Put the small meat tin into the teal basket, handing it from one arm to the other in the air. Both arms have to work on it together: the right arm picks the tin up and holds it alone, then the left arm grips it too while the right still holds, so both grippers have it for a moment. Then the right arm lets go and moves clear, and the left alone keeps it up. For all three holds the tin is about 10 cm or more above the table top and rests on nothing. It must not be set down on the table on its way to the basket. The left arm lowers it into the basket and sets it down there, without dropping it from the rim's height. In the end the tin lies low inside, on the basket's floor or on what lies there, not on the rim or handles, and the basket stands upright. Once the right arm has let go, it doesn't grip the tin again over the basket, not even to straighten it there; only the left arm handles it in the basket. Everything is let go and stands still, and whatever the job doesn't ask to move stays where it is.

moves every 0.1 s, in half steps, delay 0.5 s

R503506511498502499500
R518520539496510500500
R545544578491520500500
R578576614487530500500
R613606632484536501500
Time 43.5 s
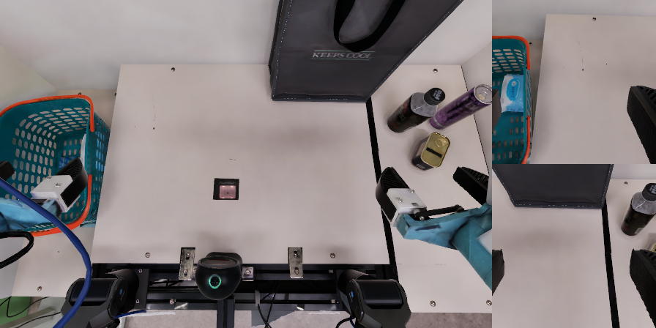C575 R570592276500565576600499501095 L424592276498565576600499503095

R641632627483540502500
R666654606484544505500
R679666572486548506500
R675666536486546506500
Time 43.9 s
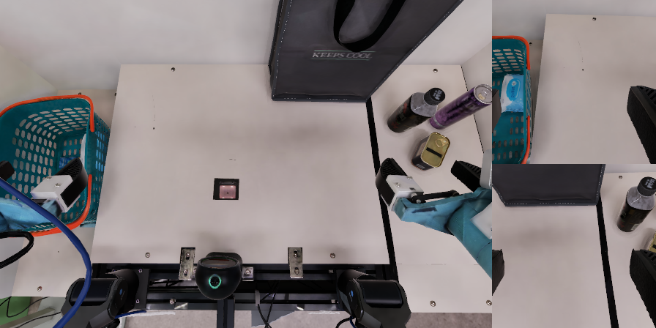C575 R576598285507569572600499491095 L424592276498565576600499503095

R657648506488542505500
R626622490494532503500
R584582488497522501500
R545538497500510500500
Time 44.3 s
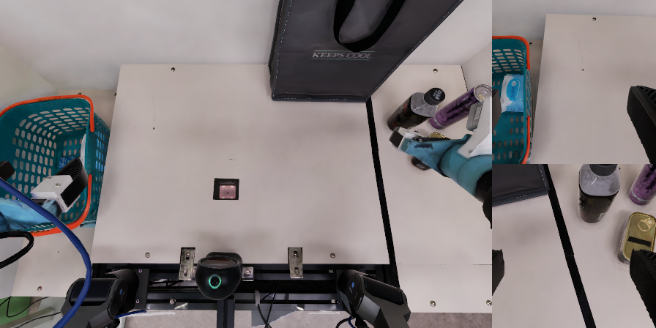C575 R601625302521580557594500466095 L424592276498565576600499503095

R521512502
R513502505
R510500507
R510498507
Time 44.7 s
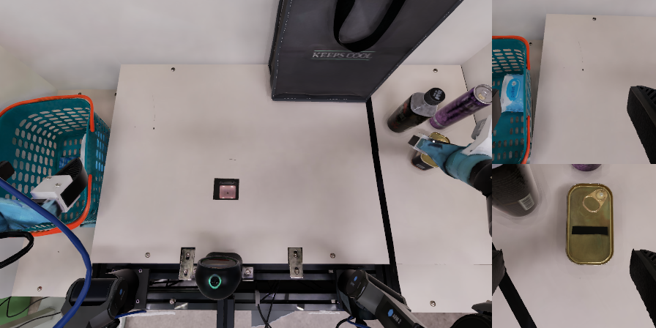C575 R622648300528584546585500447095 L424592276498565576600499503095

R510498507
R509498505
R507498504
R503498504
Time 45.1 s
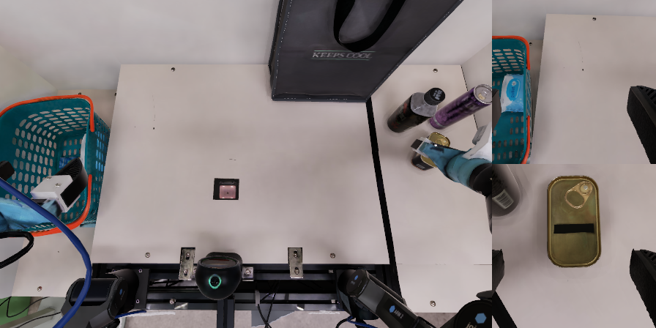C575 R623649300528585545584500446095 L424592276498565576600499503095

hold
hold
hold
hold
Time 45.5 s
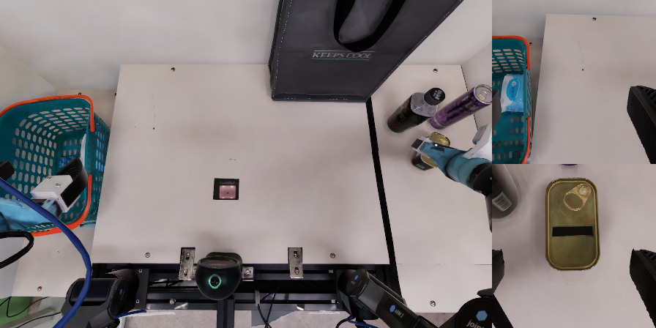C575 R624649301529584545584500446095 L424592276498565576600499503095

R505524507497500501491
R510550515495500502491
R510544512495500502495
R510544512495500502500
R508542511495498502500
R509542514495498502500
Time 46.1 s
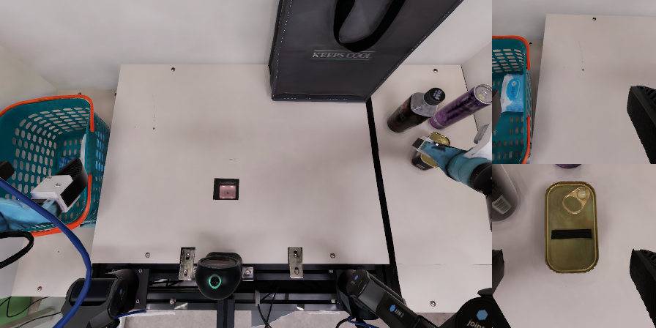C575 R624649301529584546584500446093 L424592276498565576600499503095

R504528509
R504522509
R502520508497498501500
R502520508
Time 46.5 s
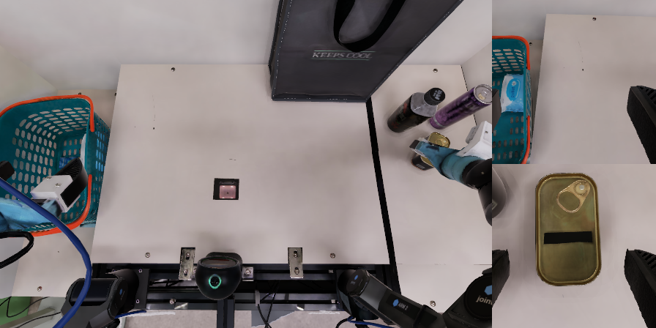C575 R626657303528586543584500445086 L424592276498565576600499503095

R502518505
R502516505497496501500
R502516505
R501516507
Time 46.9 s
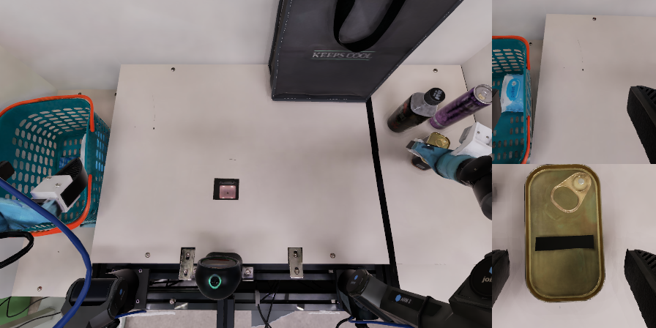C575 R628663304527587541584500445086 L424592276498565576600499503095

R502514505
R500508504
R499504502
R499500502499500502460
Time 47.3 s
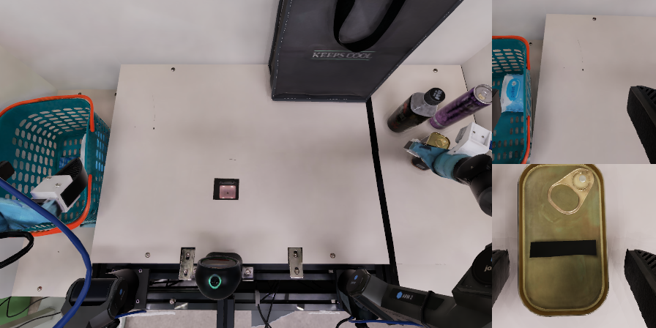C575 R628666305526588540584499446086 L424592276498565576600499503095

R497500501499500502460
R496502498499500502460
R495504497499500502460
R495504497497498501460
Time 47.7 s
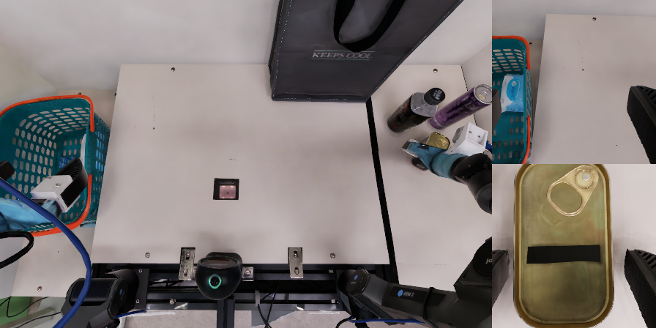C575 R629668306526588540585499447086 L424592276498565576600499503095

R496504495497498501460
R496504495
R496502495
R496502495
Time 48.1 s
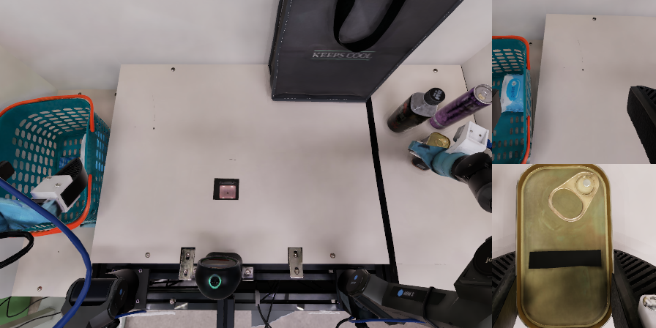C575 R629668307526588540584500446053 L424592276498565576600499503095

R497502496
R497502496
R497502496
R497502496
R497502496
R496502498
R496502498
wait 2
R485478485
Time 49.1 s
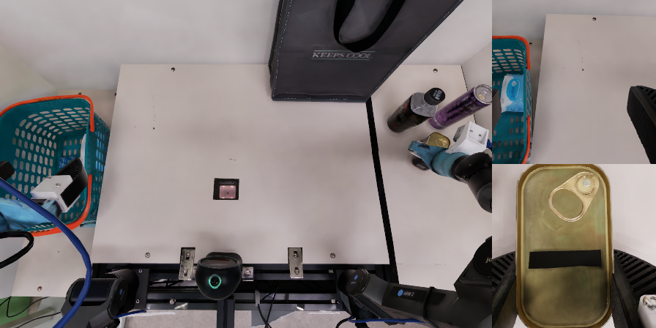C575 R629668307526588540585499447053 L424592276498565576600499503095

R471454473
R471446473
R471430482506502497490
R473416490513500493490
R472410489514500491490
R464414490515498490490
R458416489513496489490
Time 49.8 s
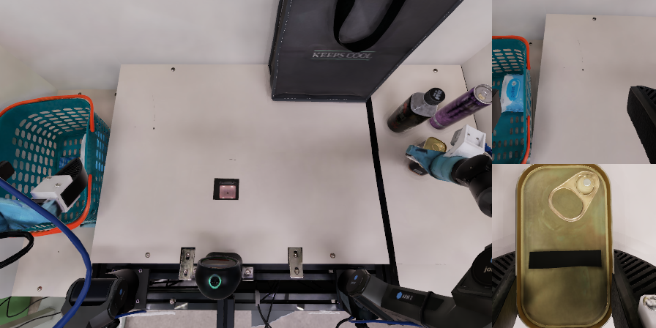C575 R624667302522591536585500448053 L424592276498565576600499503095

R470432497512498490490
R466436500514496491490
R459434501515494490490
R447432501516490488490
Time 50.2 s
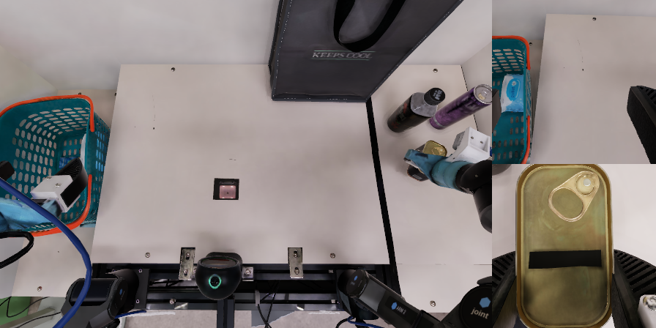C575 R616656296522591536586500449053 L424592276498565576600499503095

R442432503516488488490
R438438506517486489490
R434442508517484489490
R433446512518482487490
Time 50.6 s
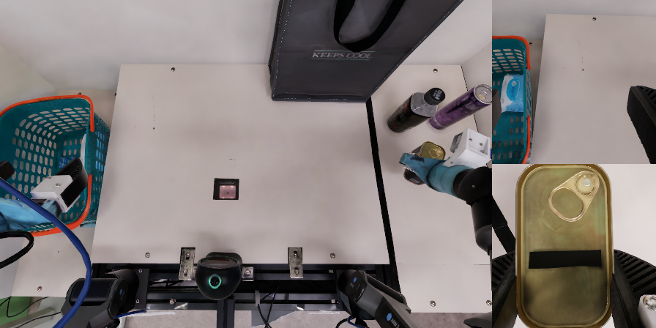C575 R609649292522590537588498452053 L424592276498565576600499503095

R429448514518480487490
R427452518520480488490
R426456520522478489490
R423460522522476489490
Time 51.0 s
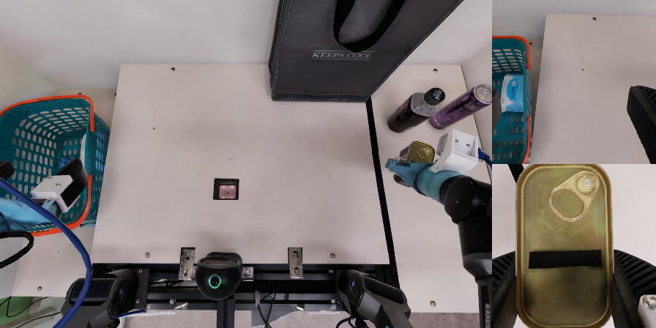C575 R598642290522589541591495460053 L424592276498565576600499503095

R420462523521474491490
R419464525521474491490
R416466526521474491490
R413468527522472493490
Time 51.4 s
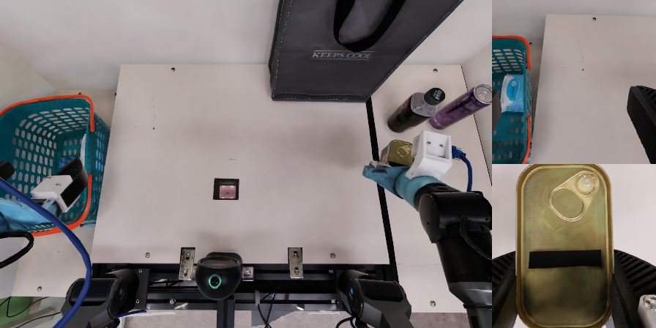C575 R583638289522586546596490473053 L424592276498565576600499503095

R413470527520472492490
R412476526518470491490 L512506511497498489500
R410478525515470492490 L525512525493494476500
R407476525517470493490 L535516532490490468500
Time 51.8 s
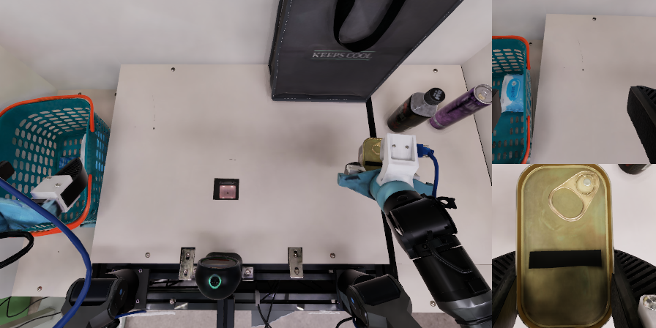C575 R570636290520582553598483488053 L424592276498565576600499503095

R405474526516470495490 L544514537488490462500
R402472527516470495490 L547510539488490462500
R400472526516468495490 L547508539490490463500
R401474524516468495490 L551510536489488465500
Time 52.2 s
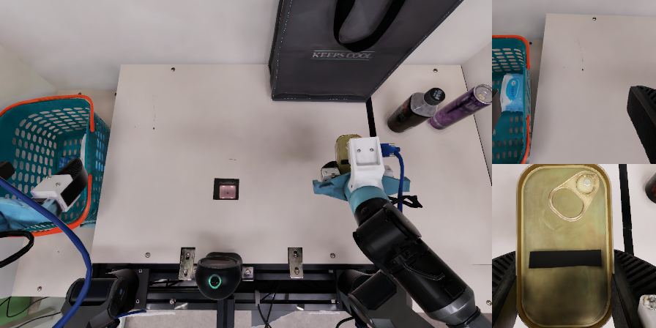C575 R559635291517578560597478502053 L424592276499565576600498504095

R399474524516468495490 L551508536489488465500
R396472522515468497490 L551508536489486465500
R391472522515466497490 L551508536487486464500
R389472521514466499490 L552510534487486466500
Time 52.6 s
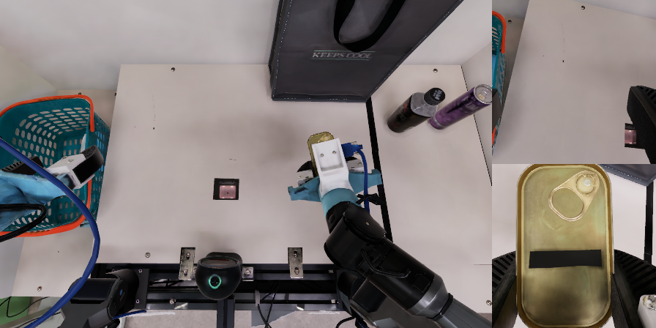C575 R545634293511575565594471517053 L429596281506572570597480512095

R388472520514464499490 L555510534487486466500
R388472520513464498490 L556510532486484467500
R386472519513464498490 L557510530486484467500
R385472516513464498490 L555512529483484468500
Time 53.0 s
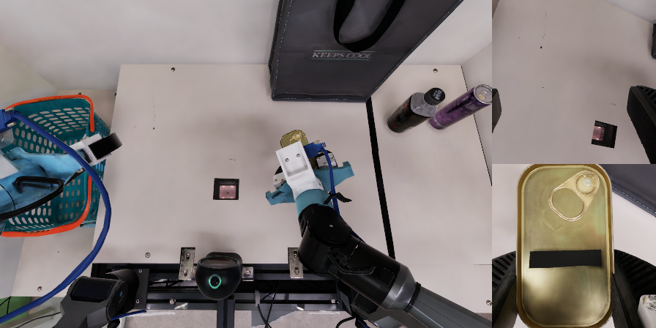C575 R531634295506571570587462532053 L437601287515577563590463523095

R385474516513464498490 L556514527482484470500
R386474514513464498490 L557514526482484470500
R386472514512464499490 L558516524481482472500
R415472511510472503490 L543506518488488480500
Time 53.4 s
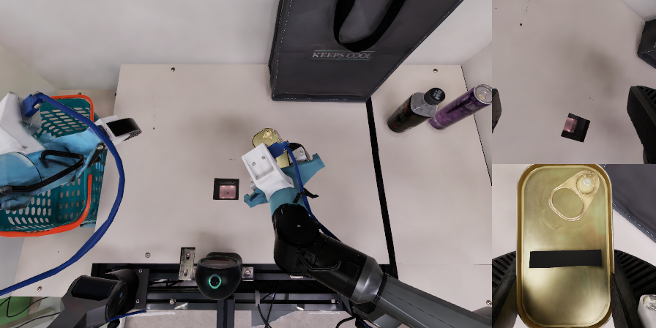C575 R519633297500569572579456543053 L444605291522580556582454534095

R420472510510474503490 L539504516490488481500
R423472509509476505490 L537504515491490484500
R420472510509476505490 L539504516489488483500
R434472506508482506490 L529500513493492487500
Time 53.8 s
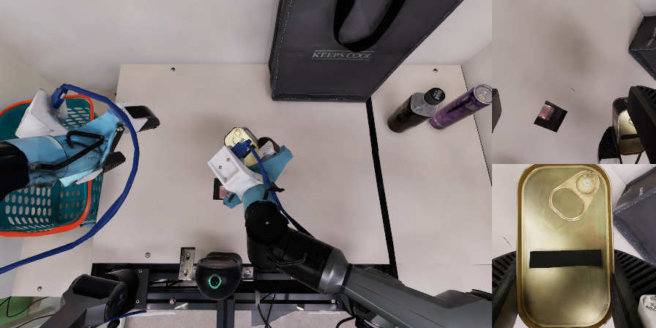C575 R502633299491568573567449555053 L452610294529583547569447549095

R439472504508484506490 L526498511495492488500
R444472504507484508490 L526498511497494489500
R447470506507484508490 L526498511497494489500
R450472505507486508490 L524498510498496490500
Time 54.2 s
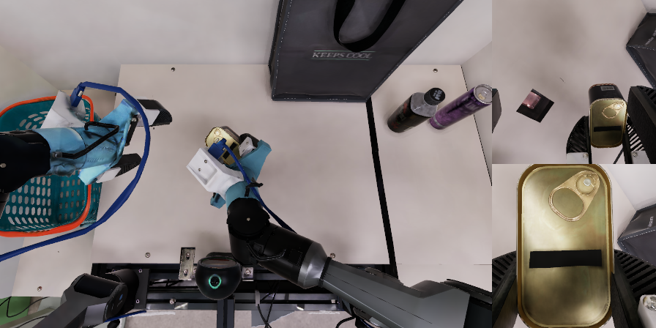C575 R494633300487567573558446560053 L457612295533585542562447558095

R450472505507486508490 L521496511498496490500
R449472502506486510490 L521496511498496492500
R451472503506486510490 L522498509498496492500
R451470503506486510490 L520496509498496492500
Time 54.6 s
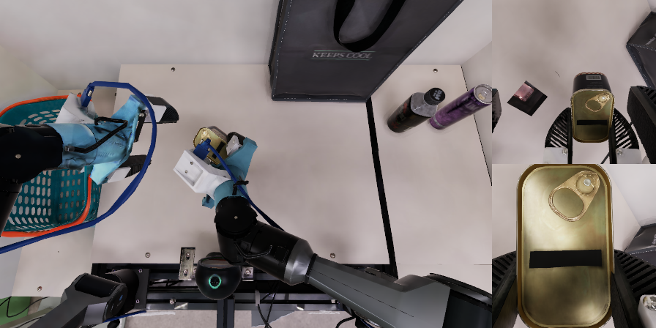C575 R490633300485567573555444562053 L459614296534585540557447563095

R456470502506488510490 L516494508499496493500
R462472500505490512490 L514492507501498494500
R466472500504492514490 L511492508
R468472501504492514490 L511490508
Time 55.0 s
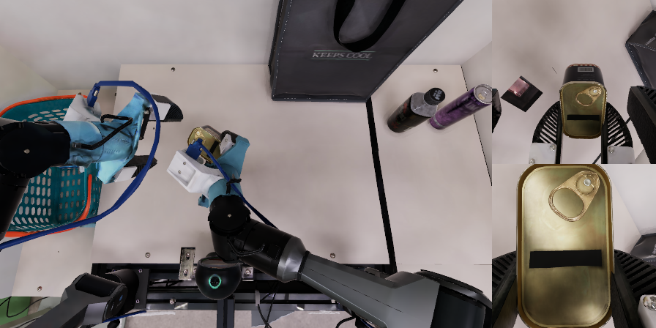C575 R486633301483566573551443564053 L462615297535585538554448566095

R470472502504492514490 L510492507
R470472502505494512490 L510492507
R474476502503494511490 L508492506
R484482501502496508490 L505494503
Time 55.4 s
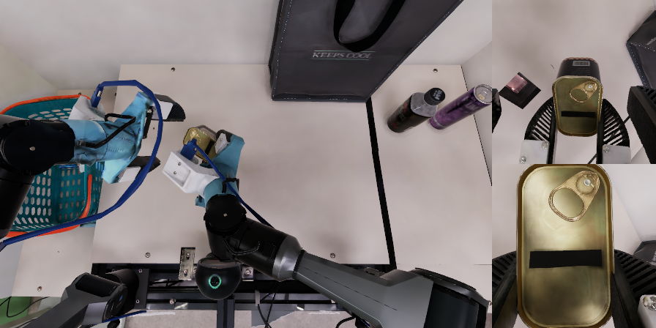C575 R485633301482566573549442565053 L462615297536585537552448568095

R493490501 L504498502
R499494502
R502496501
R502496501
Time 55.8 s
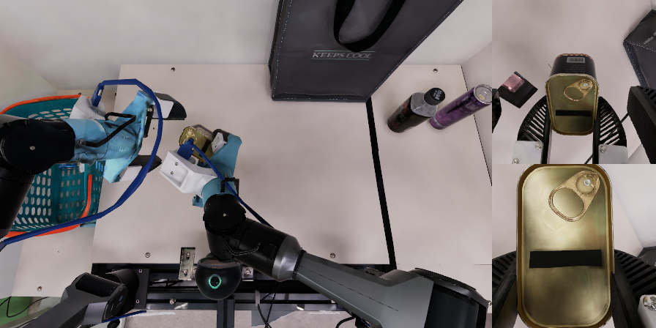C575 R482631301478564573550443565053 L463615297537585538551447567095

R503496499
hold
L507518508500500500488
L516534517503500499488
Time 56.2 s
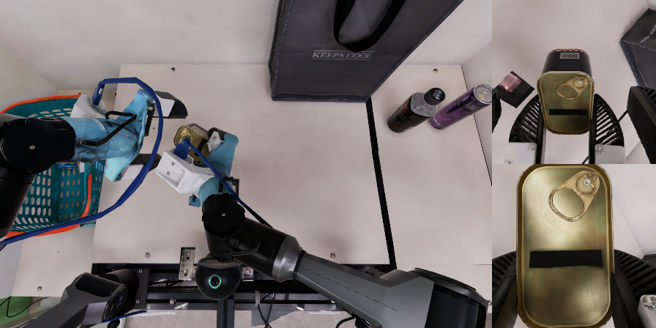C575 R480630301476564573550444566053 L464614298538584539551446567095

L518546521501500498494
L517548520
L514542516500500500500
L509528509
L506524506
L505522503
L505524503
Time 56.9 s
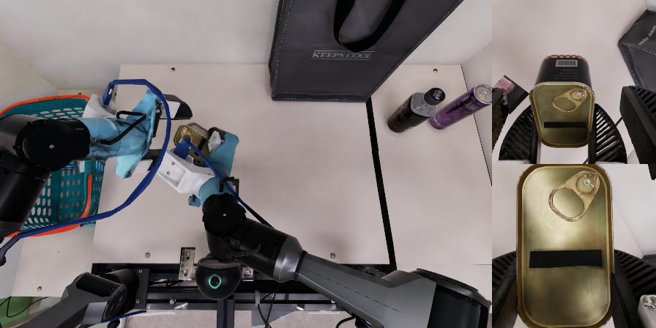C575 R480630301476564573550444566053 L466619301538583540550445567084

L505524503
L504524505500500500500
L504524505
L504520502
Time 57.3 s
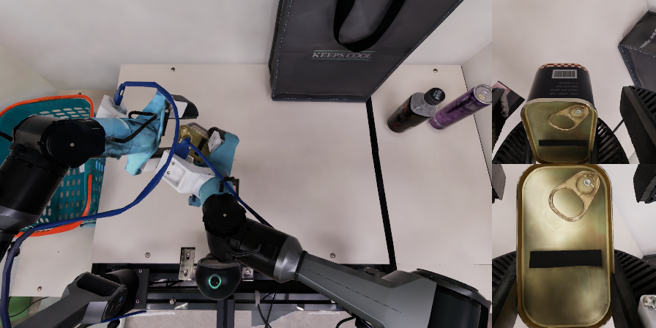C575 R480630301476564573550444566053 L468623303539583541550444566084

L503514499
L499510497
L500510496499502502460
L498510495499502502460
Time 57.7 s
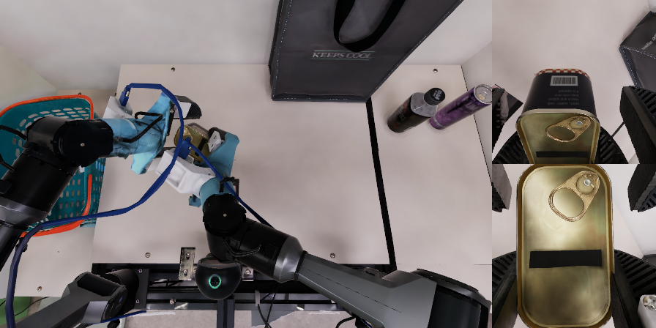C575 R480630301476564573550444566053 L469626304539582541549444566084

L498510495499502502460
L499504497499502502460
L499504497499502502460
L498502499499502502460
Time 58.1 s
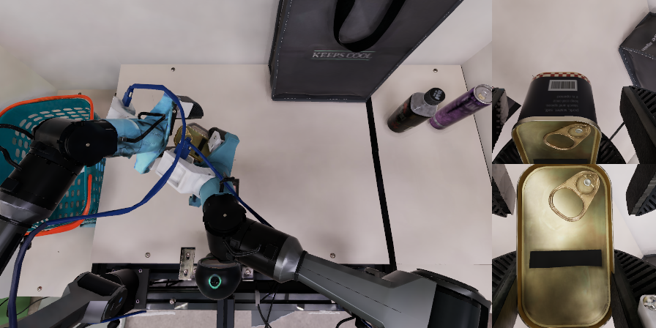C575 R480630301476564573550444566053 L470626305539582541549443566070

hold
hold
hold
hold
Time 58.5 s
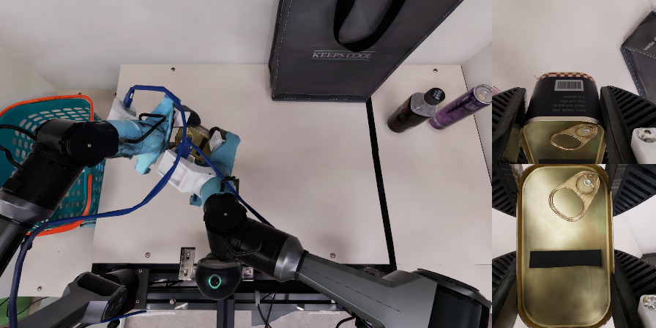C575 R481630301476564573550444565053 L470627305539582541549444566053

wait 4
R497500501501500498540
R497500501501500498540
R499500502500500500535
R506510501499502497515 L500490504505494496490
R508512502 L502486505505494496490
R506512501 L501486507505494496490
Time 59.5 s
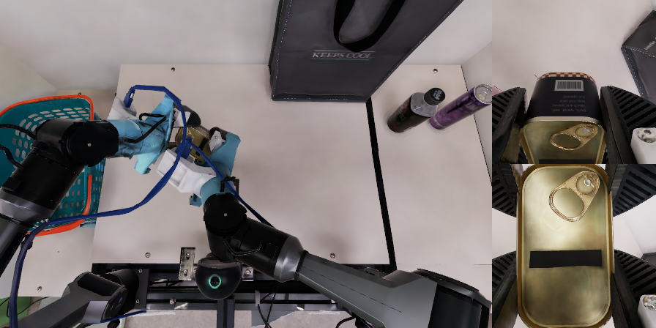C575 R481630301476564573551444565056 L470627304539583540550444566053

R506512501 L501484507505496496490
R506510501 L502488505506498497490
R517496480 L502490505
R526478459 L501496503
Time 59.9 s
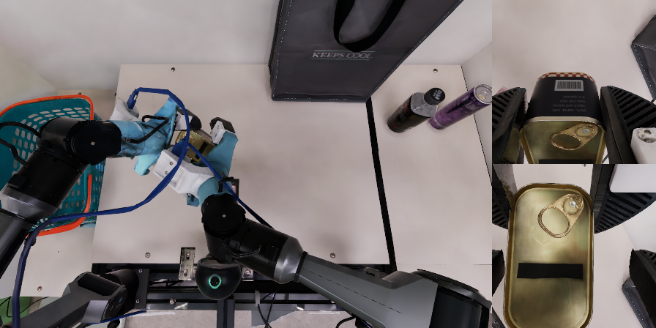C575 R479628301474562574550443565094 L469630303538585537553447566053

R534460445 L472502501501502507490
R538450441499502502500 L444504502501506516490
R548446448502498505500 L429506501500510521490
R555442457505494507500 L428506500499512522490
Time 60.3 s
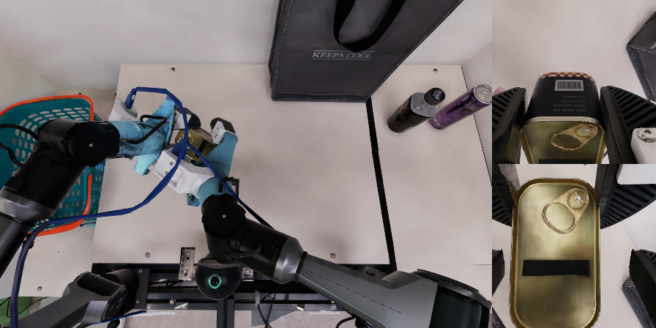C575 R480628301475563574550443565094 L469628304539583540551445566053

R549450467505494507500 L442502499499512520490
R549448472507494508500 L441502500500512521490
R552444475509492509500 L434502501501512523490
R543456482506492506500 L446504499500510518490
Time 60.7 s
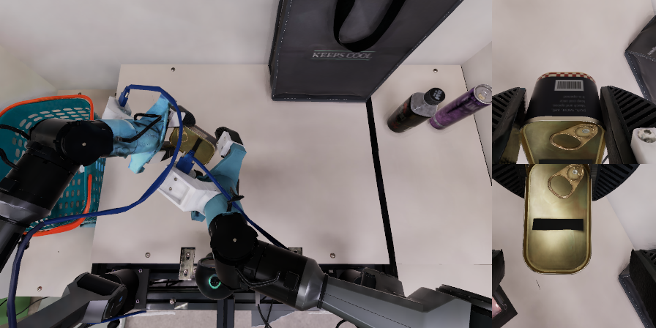C575 R485621291473562574550444565094 L463628305535584541554446565053

R525474491504496502500 L439504499500512521490
R511490497 L430504499499512522490
R505502498 L419504500499514527490
R505502498 L413504501499514527490
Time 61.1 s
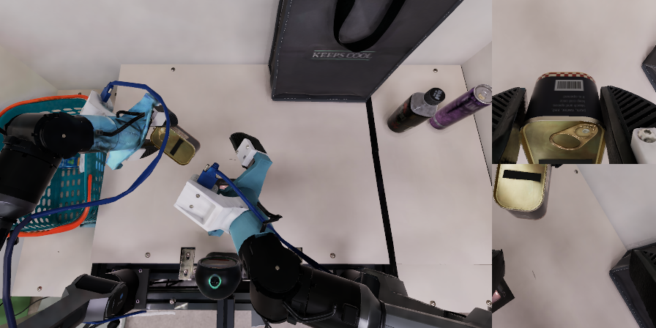C575 R493612286467557575552445565094 L453629306528587540563452561053

R504502497 L413506501498516529490
R504502497 L413508501498516529490
R505500498 L414510500497516528490
L414512500497514528490
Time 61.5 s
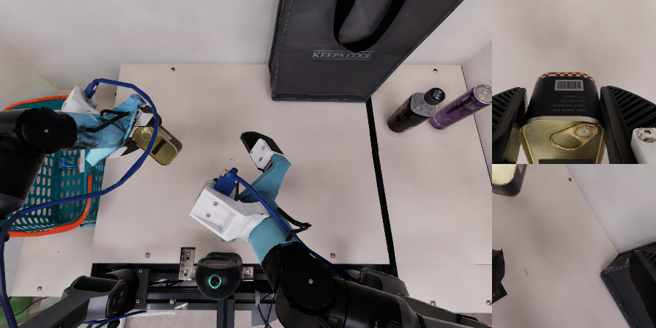C575 R496608285464555576551444565094 L443629307521589540570458558053

L414512500496516525490
L412512499496516525490
L412512499497516523490
L413512497497516523490
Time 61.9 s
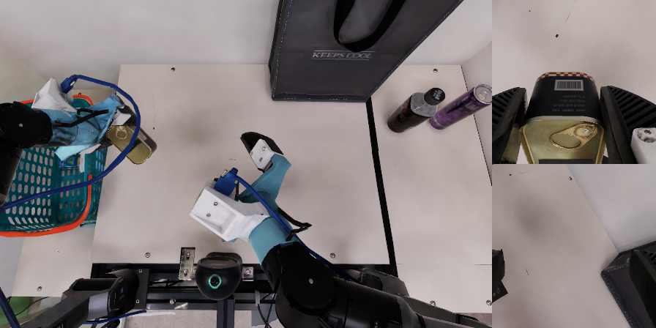C575 R496608285464555575551444565094 L429629308511591541579467552053

L415512498497516523490
L413510501498516521490
L413510501499516520490
L412510499499518520490
